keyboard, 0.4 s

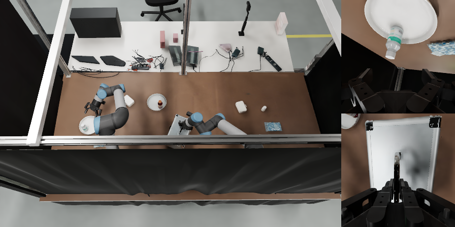R 95 1834 790, -33 93 12, 87 36 -33, 10. L -690 1899 929, -49 53 -69, 87 21 -45, 85. Camera 2055, 0 89 45, 100 0 0

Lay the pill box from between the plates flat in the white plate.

R> z24 L> x1
